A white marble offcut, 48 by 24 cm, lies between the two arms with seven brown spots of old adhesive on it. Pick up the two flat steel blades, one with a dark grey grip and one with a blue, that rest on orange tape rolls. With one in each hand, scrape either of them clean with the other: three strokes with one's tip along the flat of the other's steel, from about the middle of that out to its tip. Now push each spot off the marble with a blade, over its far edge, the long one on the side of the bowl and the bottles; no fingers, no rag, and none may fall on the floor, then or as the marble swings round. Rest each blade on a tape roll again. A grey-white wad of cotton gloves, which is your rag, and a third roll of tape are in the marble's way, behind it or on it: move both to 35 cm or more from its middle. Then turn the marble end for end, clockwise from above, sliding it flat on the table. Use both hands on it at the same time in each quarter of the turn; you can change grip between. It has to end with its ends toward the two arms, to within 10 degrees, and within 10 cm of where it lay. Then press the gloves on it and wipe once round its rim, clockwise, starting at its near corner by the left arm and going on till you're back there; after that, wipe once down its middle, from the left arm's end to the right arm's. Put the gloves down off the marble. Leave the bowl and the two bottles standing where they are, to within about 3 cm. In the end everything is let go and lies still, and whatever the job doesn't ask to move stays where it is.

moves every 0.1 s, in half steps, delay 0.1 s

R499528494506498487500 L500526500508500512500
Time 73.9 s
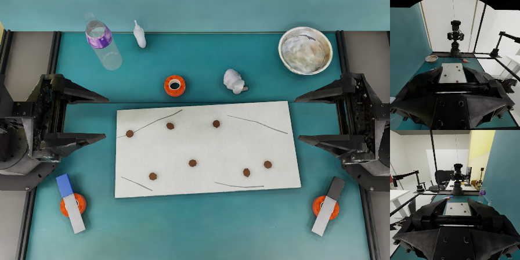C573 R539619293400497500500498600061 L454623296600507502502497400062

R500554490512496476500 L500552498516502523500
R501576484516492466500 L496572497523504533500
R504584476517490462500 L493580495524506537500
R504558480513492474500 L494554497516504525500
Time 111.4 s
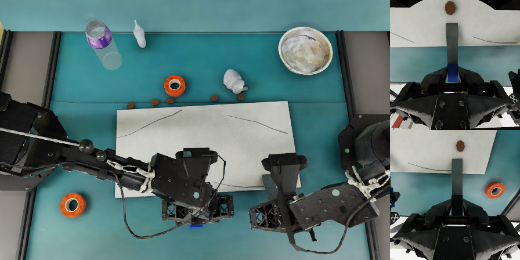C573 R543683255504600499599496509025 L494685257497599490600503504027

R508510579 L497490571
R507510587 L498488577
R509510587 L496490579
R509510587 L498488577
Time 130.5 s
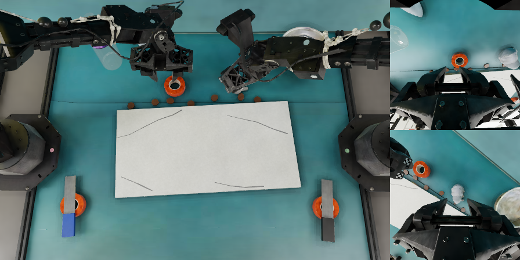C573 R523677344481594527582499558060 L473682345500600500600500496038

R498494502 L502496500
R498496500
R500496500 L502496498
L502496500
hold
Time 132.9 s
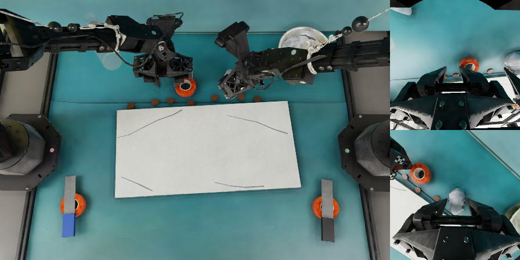C573 R522691347476593528578500563060 L474692346503600501600497495038

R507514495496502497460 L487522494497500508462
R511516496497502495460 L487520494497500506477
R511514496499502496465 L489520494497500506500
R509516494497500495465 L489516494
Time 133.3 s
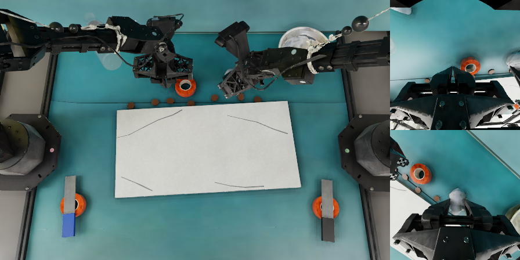C573 R522691347476593528578501563035 L474693346502600500600498495000

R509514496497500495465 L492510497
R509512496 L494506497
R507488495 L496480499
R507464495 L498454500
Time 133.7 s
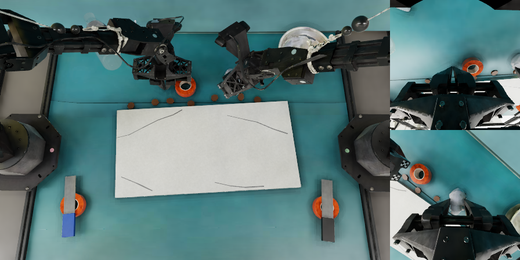C573 R522691347476593528578501563035 L472694345500600499600500495000

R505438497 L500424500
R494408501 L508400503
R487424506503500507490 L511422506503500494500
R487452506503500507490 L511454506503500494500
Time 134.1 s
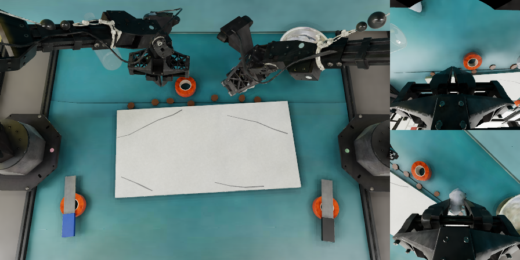C573 R525684346481595526578499562035 L471685344498600498600502495000

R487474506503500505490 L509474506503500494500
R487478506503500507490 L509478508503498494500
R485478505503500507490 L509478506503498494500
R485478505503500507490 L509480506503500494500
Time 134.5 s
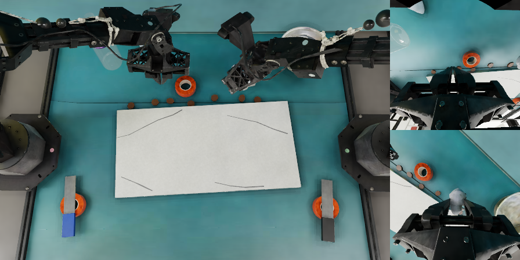C573 R525682346481595526578499562035 L471683344498600498600502495000

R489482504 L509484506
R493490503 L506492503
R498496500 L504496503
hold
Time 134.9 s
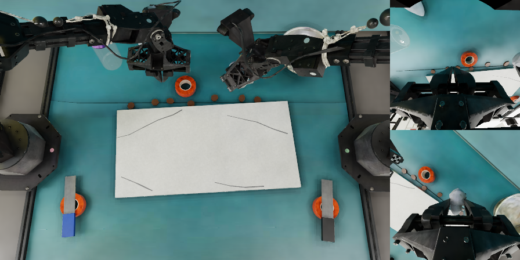C573 R523680347479594527578500562035 L472681345500600499600500495000

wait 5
L506504501500500500535
L512506500500500500535
L517514497500500502525
L521524496498500502506
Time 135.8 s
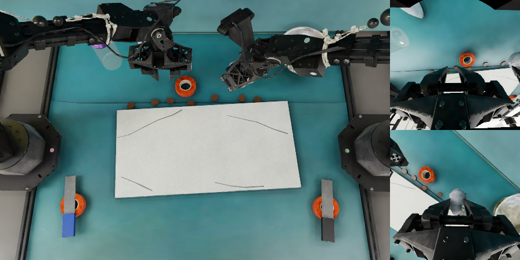C573 R523680347478594527578500562035 L474680346502600500600498495031

L524530492
L526528490
L523526488
L519524487
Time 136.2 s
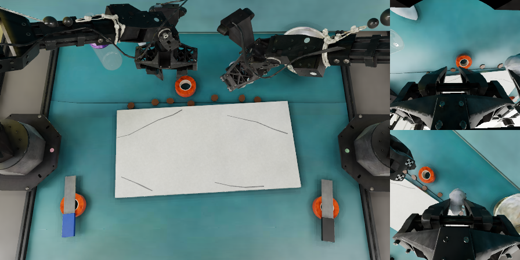C573 R523680347478594527578500562035 L477682347502600500600498496034

L512538490
L506554491
L502564490
L500566488
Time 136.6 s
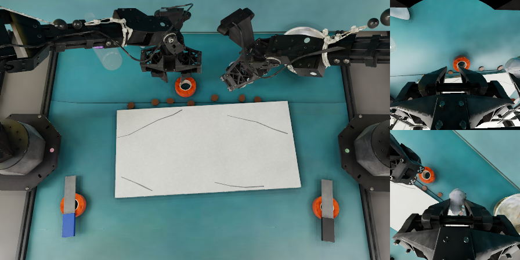C573 R523680347478594527578500562035 L480687347503600500600497496034

L495550483497502506500
L493536484497500508500
L493524484497500506500
L493520484497502506500
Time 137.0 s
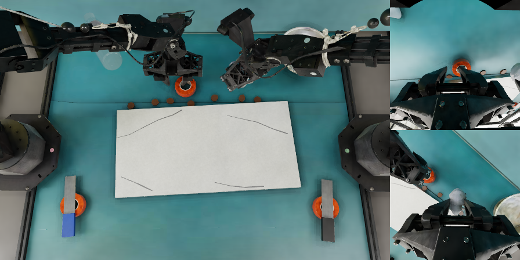C573 R523680347478594527578500562035 L480692347503600501600497496034

L493520484497502506466
L493520484497502506466
L488520488497502508480
L488520490497500508500
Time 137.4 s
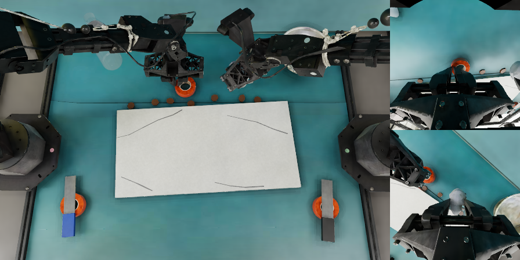C573 R523680347478594527578500562035 L481691346503600501600497496001

L489522492497500506500
L489520492497500506500
L489520492497500506500
L489496492497500506500
L489474492497500506500
L490444490
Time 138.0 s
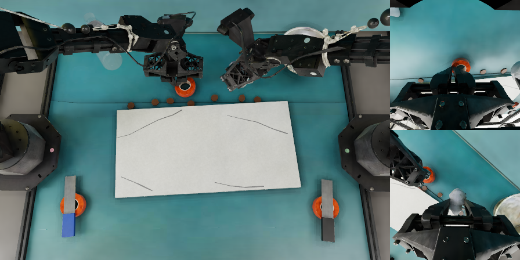C573 R523680347478594527578500562035 L480691346501600500600499496000

L496416497
L506428501
L508456501
L508478501
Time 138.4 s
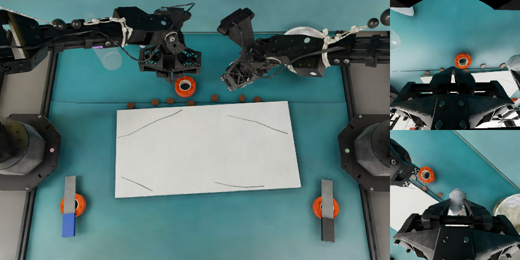C573 R523680347478594527578500562035 L478683345498600498600502496000

L508480501
L508480501
L506486501
L504492499
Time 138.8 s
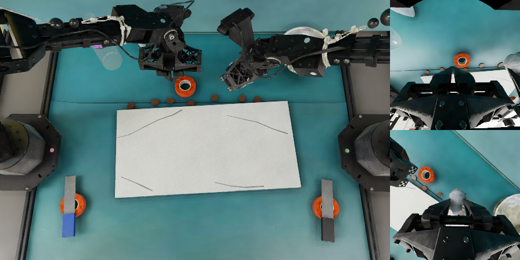C573 R523680347478594527578500562035 L479681345500600499600500496000

L504494499
hold
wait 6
L502508500500500500535
L504512501500500500535
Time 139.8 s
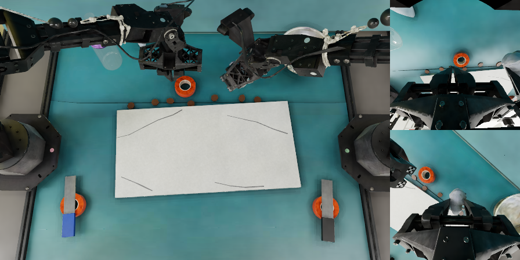C573 R523680347478594527578500562035 L479681345500600499600500496000

L504520503500500500525
L502528502500500500506
L500530500
L498534500
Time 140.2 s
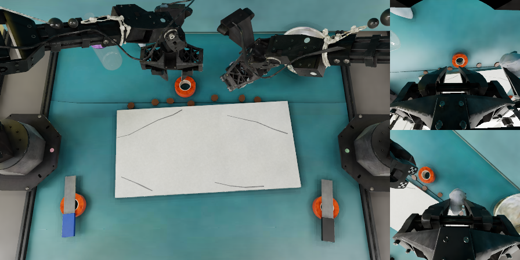C573 R523680347478594527578500562035 L480681346502600500600498496034

L494538497497500506500
L494538497497500506500
L492538497497500506500
L492536497
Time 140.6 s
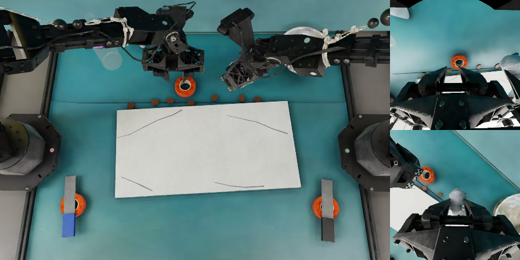C573 R523680347478594527578500562035 L481684346503600501600497496034

L492530499
L491526496
L489526494497500506500
L491524496
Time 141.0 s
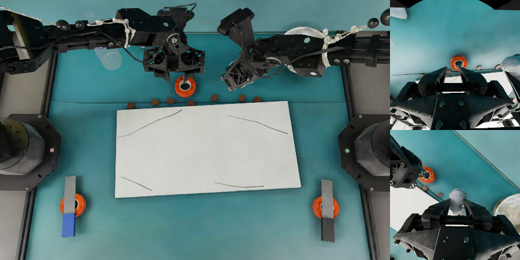C573 R523680347478594527578500562035 L481685346503600501600497496034

L489524496497500506500
L489524494497500506500
L492516497
L494510499
hold
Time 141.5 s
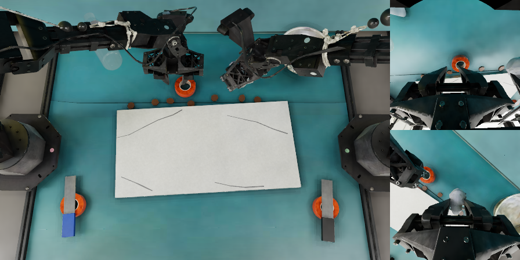C573 R523680347478594527578500562035 L480687346501600500600499496034

hold
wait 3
L500510498
L503516496
L505522497
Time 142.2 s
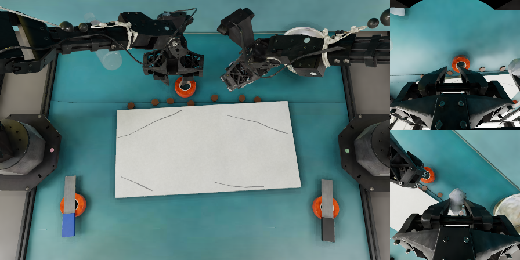C573 R523680347478594527578500562035 L480689346500600499600500496034

L507524495
L505524495
L505524495
L503514496
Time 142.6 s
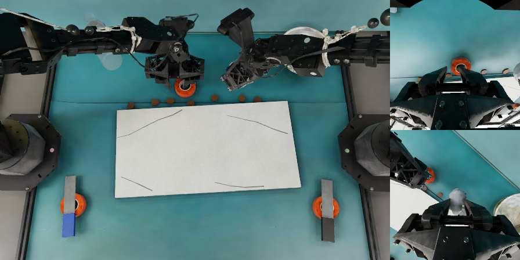C573 R523680347478594527578500562035 L481693345500600499600500496034

L502506498
hold
hold
L502500498500502498466
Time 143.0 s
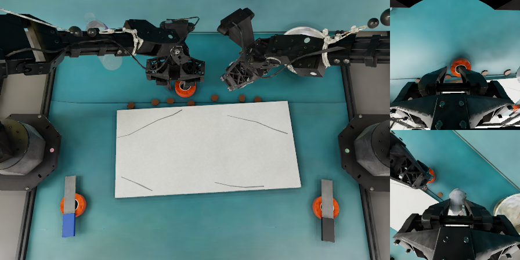C573 R523680347478594527578500562035 L481694345500600499600500496034

L500500498500502500466
L502498500500500500480
L502498500500500500485
L502498500500502500485
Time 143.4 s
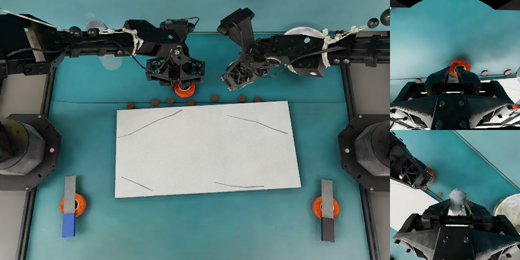C573 R523680347478594527578500562035 L481694345501600499600499496015

L500498500500500500485
L502474502
L500452502
L504422501
L508398503503500494490
L507422505503500494490
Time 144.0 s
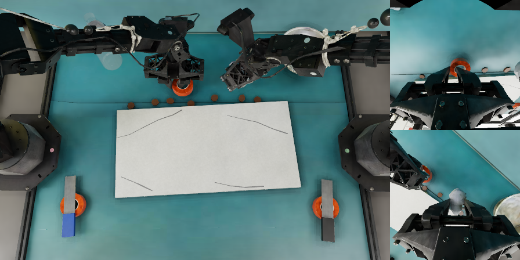C573 R523680347478594527578500562035 L480689344498600498600502496015

L508452503503502494490
L507474505503500494490
L508480503
L508480503503500494490
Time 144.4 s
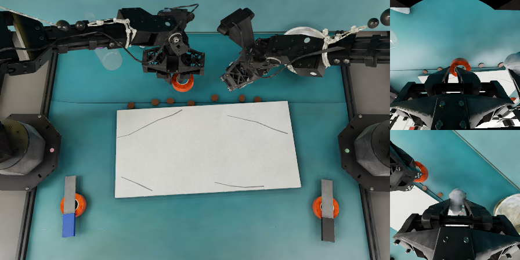C573 R523680347478594527578500562035 L480683344498600498600502496015

L508480503503500494490
L505484505
L504490501
L502494502
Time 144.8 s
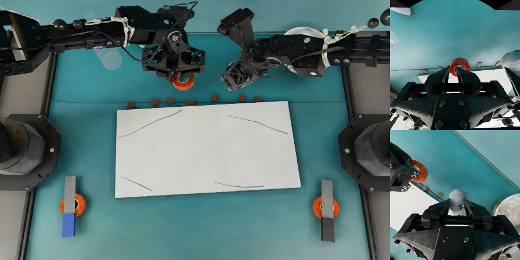C573 R523680347478594527578500562035 L481681344500600499600500496015

hold
hold
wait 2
R509498473500494498490 L486498475500510500490
R518494444498488498490 L475498449500518500490
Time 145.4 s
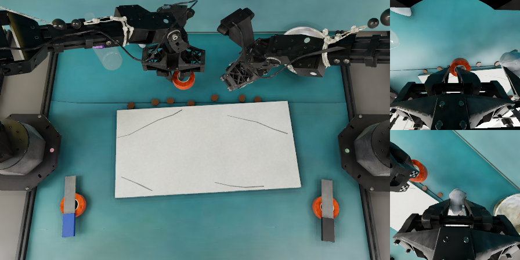C573 R523679346478594527578500562035 L481680344501600499600499495015

R521492427498484498490 L467500435500522502490
R523492419498482498490 L462502430500524502490
R527494416498482498490 L458504427499524504490
R532496414496484497490 L452506426499524504490
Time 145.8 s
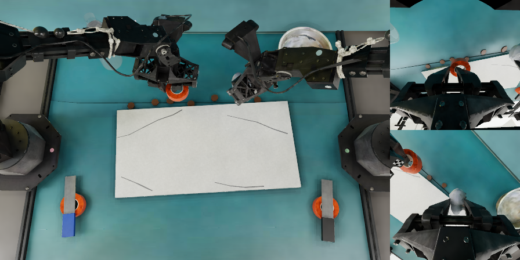C573 R526677336476594525573500569035 L476678334502600500598498483015

R524498435496488497490 L463508447499518504490
R526500436498488498490 L463510447499520504490
R531500428499486496490 L458510440499522504490
R533498417499482496490 L454508429499524504490
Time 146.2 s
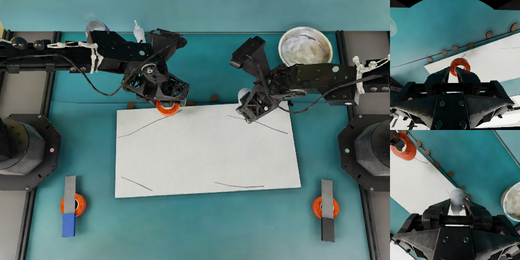C573 R530676324474594522567501574035 L471677324502600500596498471015

R526502436499486496490 L464510443499520506490
R527504438499486496490 L461512444499518506490
R534504433499486496490 L456512441499520506490
R539502420497484495490 L450512430499524506490
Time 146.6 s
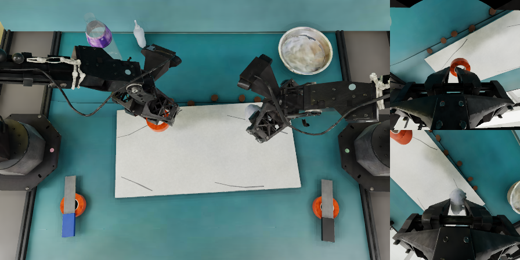C573 R533674313473594519561501579035 L465676314503600500591498459015

R529504438499486496490 L461514444499520506490
R531506441499486494490 L461514448499520506490
R538508436499486494490 L453516445499520506490
R542506422499484494490 L447514434499524506490
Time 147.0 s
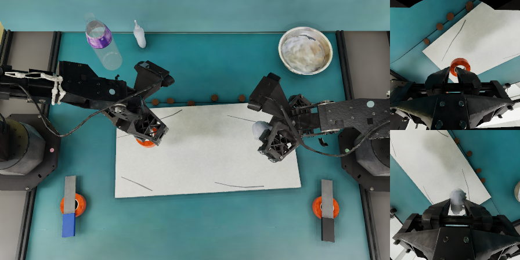C573 R537673301471595516554502584035 L460675304503600500586497449015

R533508441501486496490 L459516446499520506490
R537510444501486496490 L454516449499518508490
R543510441501486494490 L449518444499520508490
R548508427501482494490 L443518433499522508490
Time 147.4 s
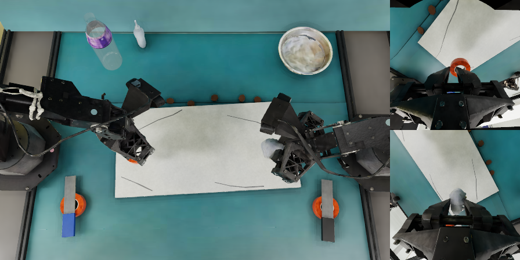C573 R542672290470595513548503588035 L453675294504600499579497438015

R538510448501486494490 L456518449501518508490
R540510448503486494490 L454518451501516508490
R544510445503488496490 L448518448501518508490
R551512430503482496490 L440518436501522508490
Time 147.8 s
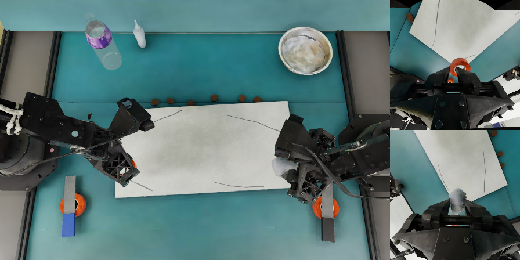C573 R548671279469595510541504591035 L447674284504600499570496429015

R539512450503484496490 L453518455501516508490
R543514453503486494490 L451520457503516509490
R548512450505488495490 L446520452503516509490
R556512437505482495490 L438520438503522509490
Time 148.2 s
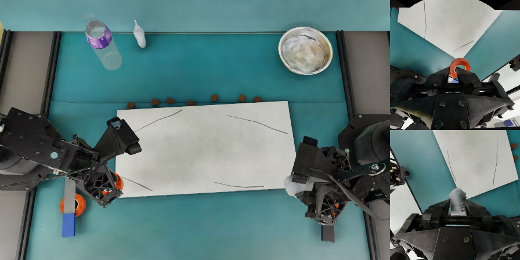C573 R554671269468595506534505594035 L440674275504600498562496422015

R543512455505484497490 L451520457503518509490
R542514459505486497490 L450522461504516509490
R547514454505488497490 L447522456504516509490
R555514441507484497490 L437522444504522509490
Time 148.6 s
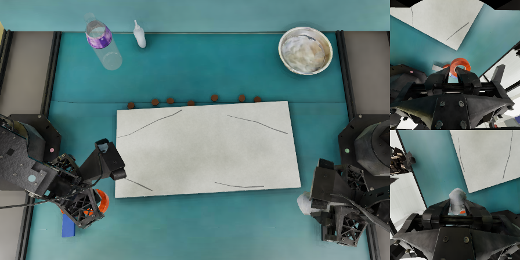C573 R561671259468595503527506596035 L433674265504600497553495415015

R542512457506486499490 L450522463504516509490
R538508456506486501490 L449522464504516509490
R542508449506486501490 L446520460504516509490
R552508436506482499490 L437522446506522509490
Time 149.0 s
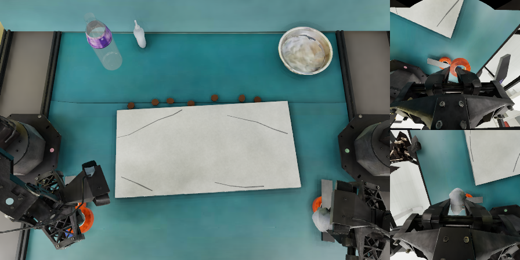C573 R569671250468595501520506598035 L426674256503600496543495410015

R539510454504486499490 L450522463507516507490
R536508456504488501490 L452520463507516507490
R540508448504488503490 L453518457507516505490
R551506434506482503490 L445518445507522505490
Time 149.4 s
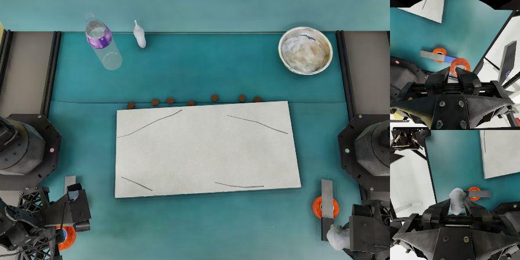C573 R576672241467595499513506599035 L417674248502600496533496406015

R539506452506486503490 L456518460507516505490
R533518461506490503490 L458524462507516505490
R532530459504490503490 L455530455507516505490
R537536454504488501490 L450534450508520503490
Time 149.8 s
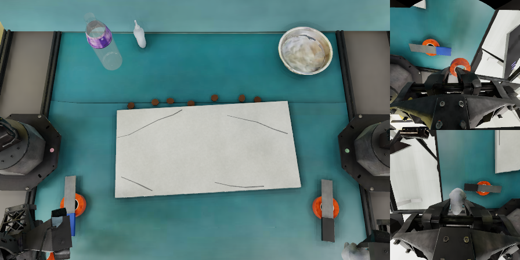C573 R583673232466594497506505600035 L410675239501600496522496402015

R526552468504490501490 L462556465508514503490
R512568488504494503490 L479578482508508503490
R502578498 L492590497508502503490
R503584509506498501490 L494594509509500504490
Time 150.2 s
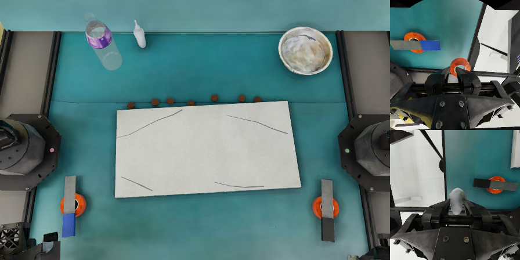C573 R586681225466594495503506600035 L405681231501600495513495401015

R504570511508496501490 L493580515509498504490
R503556515508496501490 L491566519509498504490
R503534515506496501490 L491548519509500506490
R505520515506498499490 L491534519509500504490
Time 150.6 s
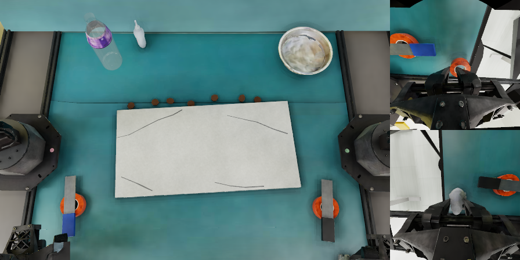C573 R586691224465594495502506600035 L405691230502600495514495401015

R505518515506498499527 L490526521509500504519
R505518517508498499527 L492524521509500504519
R505518517508500499522 L490524523511500504514
R505514519508500499505 L490524521511500504500
